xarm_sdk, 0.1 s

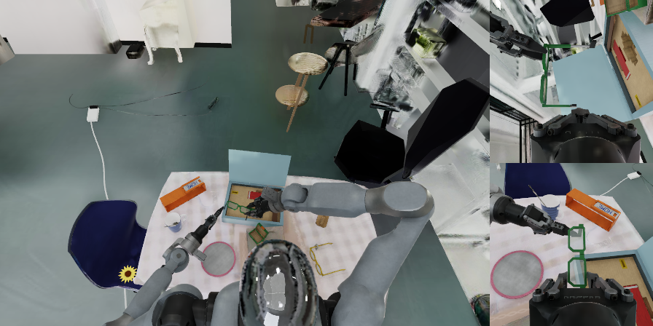R 441 52 243, 24 58 -78, 96 -26 11, 32. L 471 162 203, 81 -58 3, 17 20 -96, 0. Camera -114 61 1258, 63 0 -78, 2 -100 1
right.set_servo_cartesian([441.3, 52.3, 242.6, 172.2, -38.4, 79.6])
right.set_gripper_position(264)
left.set_servo_cartesian([471.2, 162.4, 203.3, -88.5, 15.2, -125.1])
left.set_gripper_position(0)

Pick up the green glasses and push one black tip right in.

right.set_servo_cartesian([441.3, 51.2, 241.3, 172.2, -38.2, 79.5])
right.set_gripper_position(0)
left.set_servo_cartesian([473.3, 169.0, 200.4, -88.8, 15.4, -124.9])
